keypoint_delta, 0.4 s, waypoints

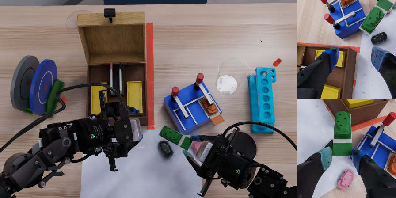R 93 808 203, -70 46 54, 49 -24 84, 28. L -22 755 236, 72 60 36, 14 37 -92, 45. Camera 901, 0 93 36, 100 0 0

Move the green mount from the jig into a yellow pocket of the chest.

R475478551493503461449510418 L480497483498505484516493489
